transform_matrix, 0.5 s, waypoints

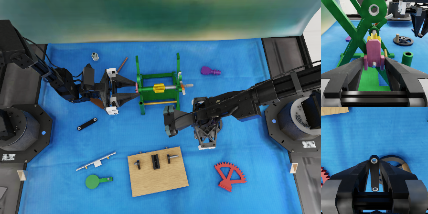R -20 -133 60, 2 0 -100, 100 6 2, 13. L 121 76 90, 5 -100 1, -100 -5 0, 30. Camera -207 3 771, 36 -1 -93, -3 -100 0
right matrix: -0.060 0.998 0.024 -0.020 0.998 0.060 -0.002 -0.133 -0.003 0.024 -1.000 0.060; gripper: 0.013
left matrix: 0.001 -0.999 0.047 0.121 0.009 -0.047 -0.999 0.076 1.000 0.002 0.009 0.090; gripper: 0.030

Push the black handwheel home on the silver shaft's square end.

right matrix: 0.005 1.000 0.010 -0.072 1.000 -0.005 0.005 -0.130 0.005 0.010 -1.000 0.038; gripper: 0.000
left matrix: 0.001 -0.999 0.046 0.121 0.007 -0.046 -0.999 0.076 1.000 0.001 0.007 0.090; gripper: 0.024
